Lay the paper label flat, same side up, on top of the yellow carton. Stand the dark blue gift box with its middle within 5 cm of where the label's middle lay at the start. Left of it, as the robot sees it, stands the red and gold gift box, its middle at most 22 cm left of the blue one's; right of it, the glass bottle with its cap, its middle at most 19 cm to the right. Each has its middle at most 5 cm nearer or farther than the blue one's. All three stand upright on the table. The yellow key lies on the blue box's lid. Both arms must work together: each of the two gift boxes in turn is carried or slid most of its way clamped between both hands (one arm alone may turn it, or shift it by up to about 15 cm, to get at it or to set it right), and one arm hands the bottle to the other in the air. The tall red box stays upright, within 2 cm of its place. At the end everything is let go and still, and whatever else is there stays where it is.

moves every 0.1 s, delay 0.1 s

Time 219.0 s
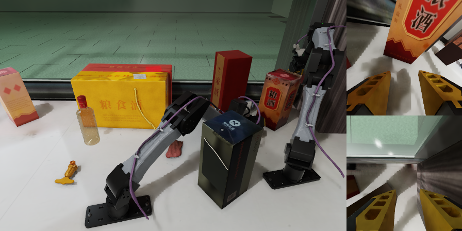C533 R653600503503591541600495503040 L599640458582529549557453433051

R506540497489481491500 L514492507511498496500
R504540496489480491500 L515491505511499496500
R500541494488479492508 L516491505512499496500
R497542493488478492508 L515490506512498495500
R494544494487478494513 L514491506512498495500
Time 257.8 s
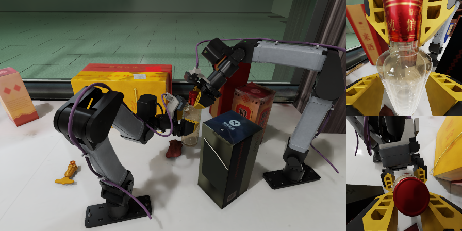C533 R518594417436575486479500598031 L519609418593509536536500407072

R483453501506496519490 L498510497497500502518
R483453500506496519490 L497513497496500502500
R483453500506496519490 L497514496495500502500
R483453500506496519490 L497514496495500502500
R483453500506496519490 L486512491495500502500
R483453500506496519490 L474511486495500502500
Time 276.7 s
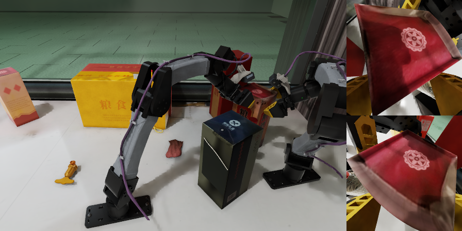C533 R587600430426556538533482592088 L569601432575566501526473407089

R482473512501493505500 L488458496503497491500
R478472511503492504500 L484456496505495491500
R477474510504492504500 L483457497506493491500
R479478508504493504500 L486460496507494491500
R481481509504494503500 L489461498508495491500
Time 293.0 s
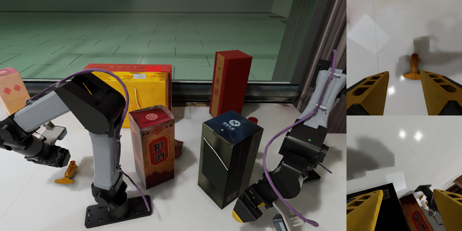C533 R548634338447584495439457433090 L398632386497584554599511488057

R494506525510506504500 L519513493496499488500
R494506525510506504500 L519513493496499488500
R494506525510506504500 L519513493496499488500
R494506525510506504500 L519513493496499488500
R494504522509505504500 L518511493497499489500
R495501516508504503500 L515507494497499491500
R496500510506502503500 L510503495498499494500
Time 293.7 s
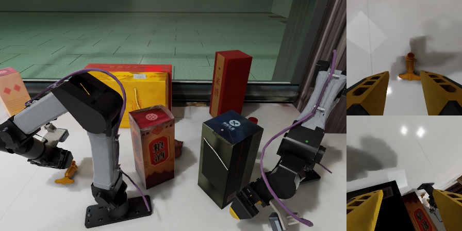C533 R548636342446584501437460434090 L401635385503585553599504488057

R497500508505502502500 L507502496498500496500
R498499507504501502500 L506502496498500496500
R498499507504501502500 L505502497498500497500
R498499507504501502500 L505501496498500497500
R498499507504501502500 L504501496
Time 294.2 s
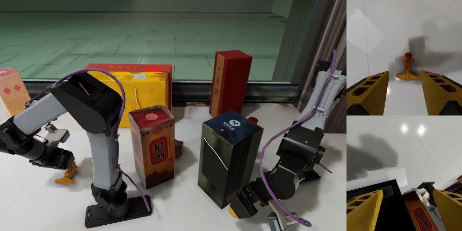C533 R547636342445583502437460433090 L402635385505585553599502488057

R498499507503501502500 L504501496
R498499507503501502500 L504501496
R499500506503501501500 L504501496
R498499505 L504501496
R498499504 L504501497
R498499504 L504501497
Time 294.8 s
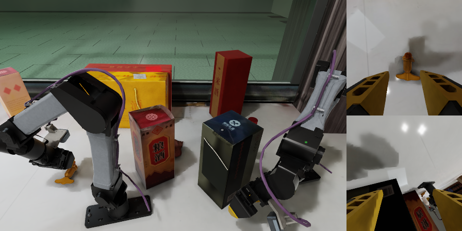C533 R547636343445583503437461433090 L402635385505585553599502488057

R498499504 L503500497
R498499504 L503500497
R498499504 L502500497
R499499504 L502500497
R499499503 L502500497
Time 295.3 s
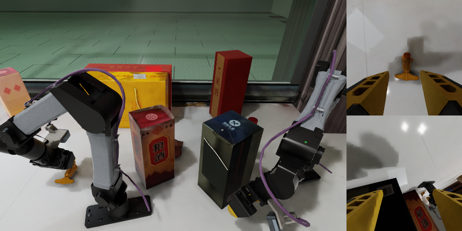C533 R547636343444583504437461433090 L403635385506585553599501488057

L501500497
L501500497
L501500497
L502500498
R497501503499503504500 L502500498
R493502504497505508500 L501500498
R488503509495509513500 L501500497
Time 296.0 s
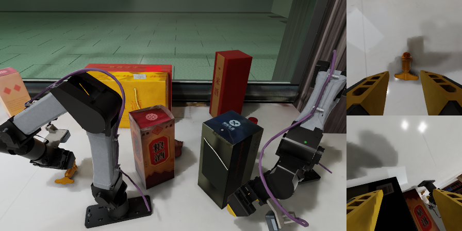C533 R546636344443582505437461433090 L403635385506585552599500488057

R482500512491512518500 L500500498
R477494516490510516500 L500500498
R474488518490507513500
R473485518493506511500 L500500498
R475487519497506510500 L500500498
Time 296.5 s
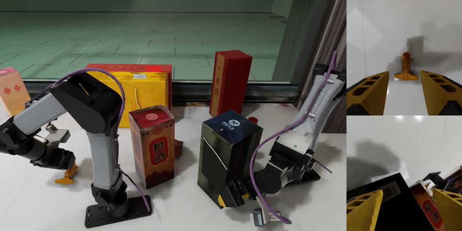C533 R541640353436576510434452442090 L403636385507585552599500488057

R477490525500508508500 L500500498
R480492529502509507500
R482493533504510506500
R485494535505511505500
R487494537507511505500
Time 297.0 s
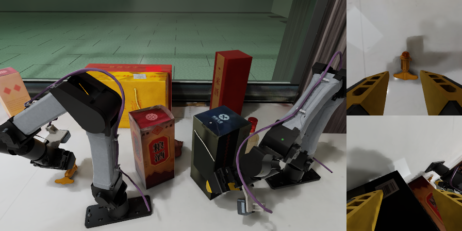C533 R534638361433573515431447450090 L404636384507585551599499488057

R488494540508512505500 L499498500
R487494540508513504500 L499498500
R486493540509513504500 L499498500
R486493535509512504500 L498498500
R485491530508511504500 L498498500
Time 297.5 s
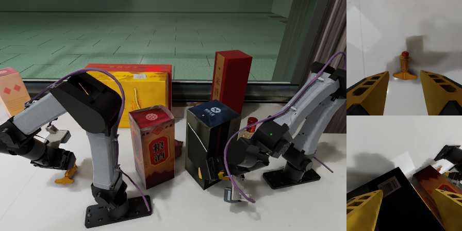C533 R530638372435572525426448457090 L404636384508586551599498488057

R487489521506508505500 L498498500
R488487514505506505500 L498498500
R489486509504504506500 L498498500
R490486507503503506500 L498498500
R490486506503503506500 L498499500
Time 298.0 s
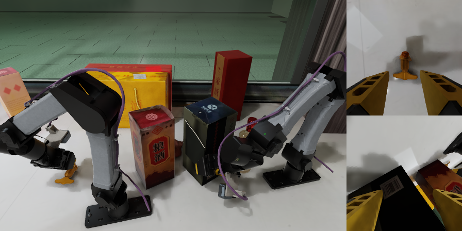C533 R529639378438571533422451460090 L404636384508586551599499488057

R490486506503503506500
R490486506503503506500
R490486506503503506500
R490486506503503506500
R490486505503503506500
R491487504502502505500
R493490502501501504500
R494493500500500503500
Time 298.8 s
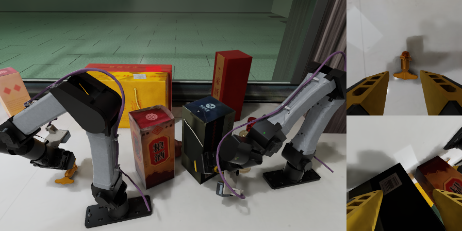C533 R528637380437569536423451460090 L404636384507586551599499488057

R495494499500500503500
R495494499499500503500
R495494498499500503500
R495494498499500503500
R495495498499500503500
R495495498499500503500
R495495498499500503500
R495495498499500503500
R495495498499500503500
R495495498499500503500
R495495498499500503500
R496496498
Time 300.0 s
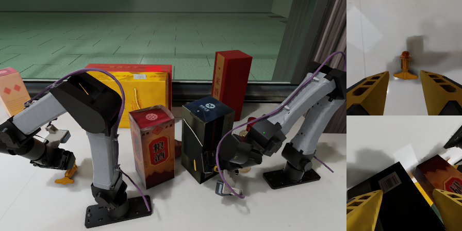C533 R528637380437568537423450460090 L404636384507586551599499488057

R497497498
R498498498
R499499498
R499499498
R504500489 L501509504
R508500479 L502518507500501500500
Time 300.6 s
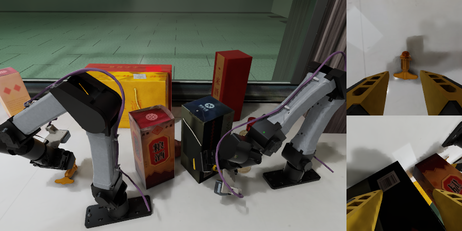C533 R527636381436567538424449460090 L404636384507586551599499488057

R513500467 L504528510500503499500
R518504459497499498500 L509537510500503497500
R518509465495496495500 L509537509500502497500
R516509475494493494500 L507533507501501498500
R512508486494492494500 L504526506
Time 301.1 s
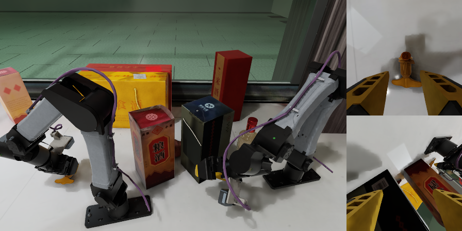C533 R526631368429562534430442458090 L404645386508586551599500484057

R509506488494491494500 L504522505
R509507489494492494500 L506515505
R509509489494493494500 L507511504
R510511490494494494500 L509508504500500496500
R510511490494494494500 L511508503500499495500
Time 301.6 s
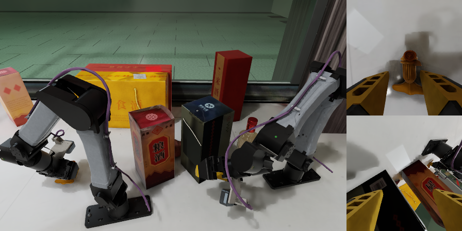C533 R526630367428561532431442456090 L402649387506585552599503484057

R511511491494494494500 L511508503500499495495
R511512491494495493500 L511507502500499495495
R511512491494495493500 L511507502500500495492
R512512491494495493500 L511507502500500495492
R511512491494495493500 L511507502500500495492
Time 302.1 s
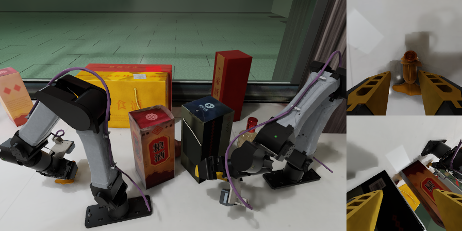C533 R526630367427561531432442456090 L402649387506585552599503484050

R511512491494495493500 L511507502500500495492
R512512491495495493500 L511507502500500496492
R512512491495495494500 L511506502500499496492
R512512491495495494500 L510505502500499496492
R512512491495495494500 L508504502500499497492
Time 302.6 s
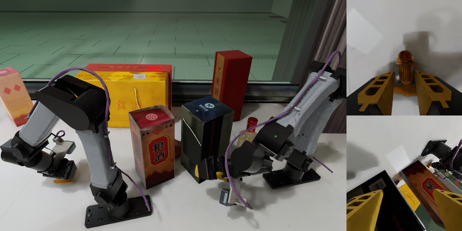C533 R526630367428562531432442456090 L403650387507585551599501484034

R512512491495495494500 L507504502501499497492
R512512491495495494500 L508504502501500497492
R511512493495496494500 L508504502501500497495
R511513495497497493500 L508504502500500497495
R509512497498498494500 L508504502500500497506
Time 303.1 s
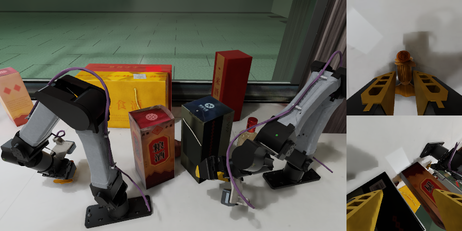C533 R526630366427563527432441457090 L403650387507585551599501484030

R509511498499498495500 L508504502501500497500
R508510498499498495500 L508495501501499497500
R508510499499499495500 L508487501500499497500
R508509499499499496500 L508473501
R508509499499499496500 L507459502501500498500
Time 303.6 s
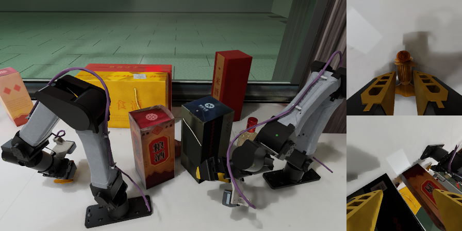C533 R527630365428564526432441456090 L404649387508586551599500484030

R508509500500499496500 L512446505501502499500
R507509500500499496500 L522442508501504498500
R507509500500499496500 L539439511500507496500
R507509499499499496500 L550437513500509495500
R507508499499499496500 L559437514499510495500
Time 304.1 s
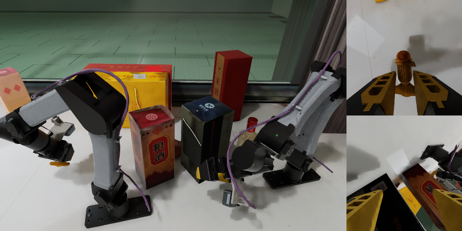C533 R527630365428564526432441456090 L406629391507585552597506478030

R507508499500499496500 L564438513499510495500
R507508500500499496500 L566441512499510495500
R507508500500499496500 L566443509498510495500
R507508500500499496500 L566445508498510495500
R507508500500499496500 L565446506498510496500
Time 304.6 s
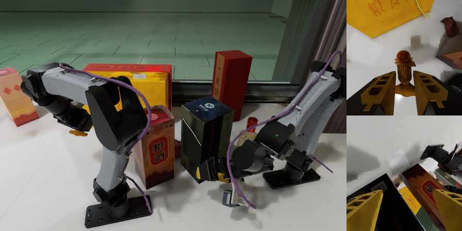C533 R527630365428564526432441456090 L427603400515584552590510458030

R507508500500499496500 L566449503499511497500
R507508500500499496500 L566452501499511497500
R506506500500500497500 L569457498499513497500
R504504499 L569461498499513498500
R502502499 L570469496498514498500
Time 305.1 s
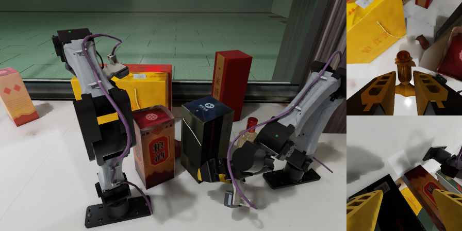C533 R528632365430566526430443456090 L455582406529582549575512435030

R501502499 L570475497498515498500
R501502499 L569482498497514498500
R501502499 L568485500497514498500
R501502499 L568486500497513499500
R501501499 L569484502499513499500
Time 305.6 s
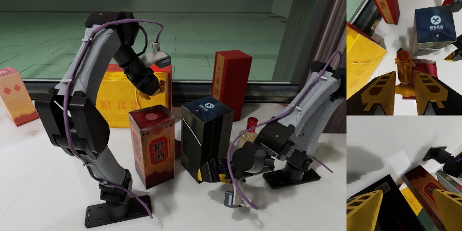C533 R528632365430566526430443456090 L488574403546583532548507413030

R501501499 L571485501499513500500
R501501500 L572487499498513501500
L568493497497512502500
L564501493496511504500
L548516493496508504500
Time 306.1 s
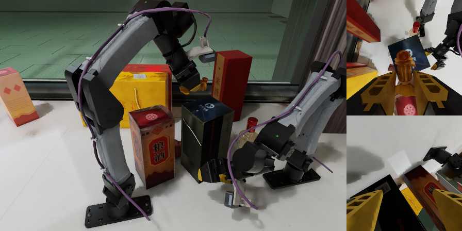C533 R528632365430567526430443456090 L517569401552584515523504403030

L537526494497505504500
L519531499
L512532506
L507524508504497498500
L505510507507497494500
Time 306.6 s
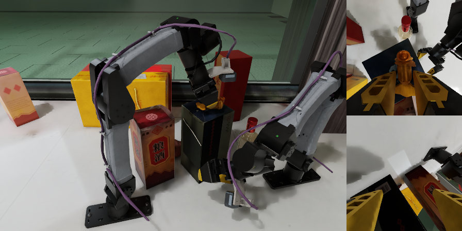C533 R528632365430567526430444456090 L530583397544590501513495401030

L503504506506497496500
L502504506504497498500
L502506506502497501500
L500507505502497501500
L500507505502497502500
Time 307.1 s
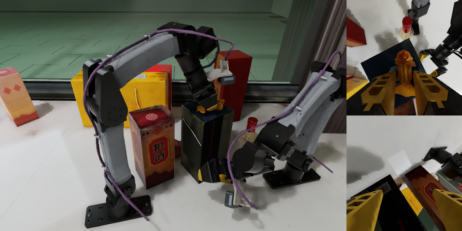C533 R529632365430567526430444456090 L530585397548588504513497401030

L500507505502498502500
L500507505502498502500
L500507505501498502500
L500507505502498502500
L500507505502497502500
L500507505502498502500
L500507505502498502500
L500507505501498501500
L500507505501498502500
L500507505502498502500
L501507504502498502500
L500507504502498502500
L500507505502497502500
L500507505502498502500
L500507505501498502500
L500507504501498501500
L500507505502498502500
L500507504502498502500
L500507504502498502500
L500507505502498502500
L500507505502498502500
L500507505501498502500
L500507505502498502500
L500507505502497502500
L500507505502498502527
L500507505502498502527
L501505504501498501516
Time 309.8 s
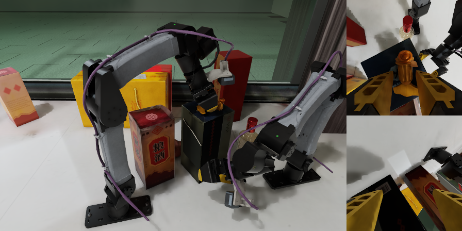C533 R529632365430567526430444456090 L530585398547588504513498401048

L501504504
L501504504
L501504504
L503487504502499497500
L504471504503499494500
L502456505504499493500
L497449503503499493500
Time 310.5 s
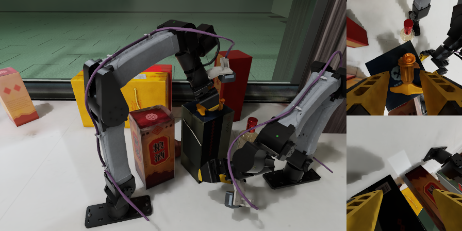C533 R529632365430567526430444456090 L531581399550587507513500401056

L489449491505500487500
L483452478508502481500
L475451461508506477500
L472439451510510472500
L476438453510511471500
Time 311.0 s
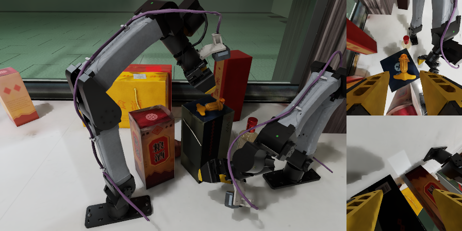C533 R529632365430567526430444456090 L527566395561578512513504401056

L481449457509512474500
L489465467507511480500
L494473475506509484500
L499480486505506489500
L502485494504504492500
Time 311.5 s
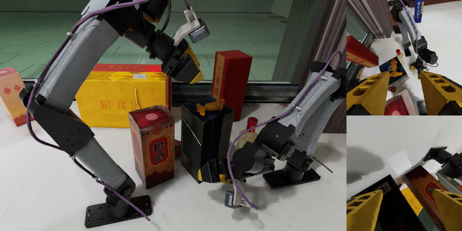C533 R529632365430567526430444456090 L517549378582557511506510401056

L503489498504503494500
L503490499504502495500
L503491500504502495500
L503491500504502495500
L502491500504502495500
L502491500504501495500
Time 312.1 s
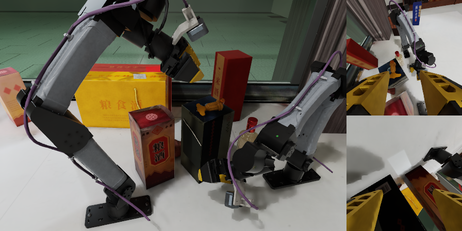C533 R529632365430567526430444456090 L517547377583554509503510401056

L502491501504501496500
L502491501504501496500
L502491500504501496500
L502491500504501496500
L502491500504501496500
L502491501504501496500
L502491501504501496500
L501492500504501496500
L501492500504501496500
L501492500503501496500
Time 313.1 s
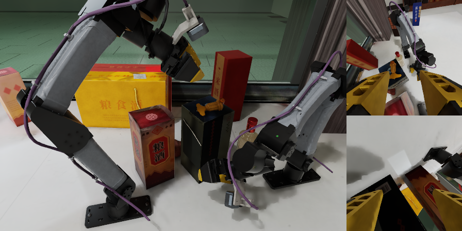C533 R529632365430567526430444456090 L517547377584554509503511401056

L501493500503501496500
L501493499503501496500
L501493500503501497500
L500494499503501497500
L500494499503501497500
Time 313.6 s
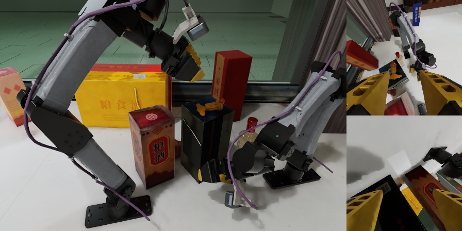C533 R529632365430567526430444456090 L518546377584553509503511401056

L500494499503501497500
L500494499503501497500
L500494499503501497500
L500494499503501497500
L500495499502501498500
L500497500
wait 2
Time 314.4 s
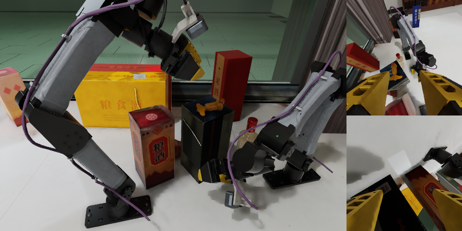C533 R529632365430567526430444456090 L518545377585551509503514401056

hold
hold
hold
hold
hold
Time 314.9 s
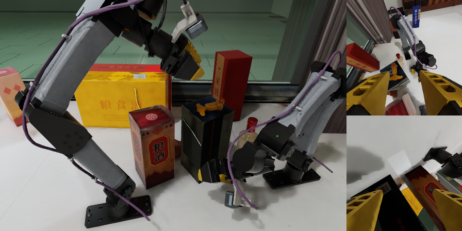C533 R529632365430567526430444456090 L517545377585551509503514401056

done
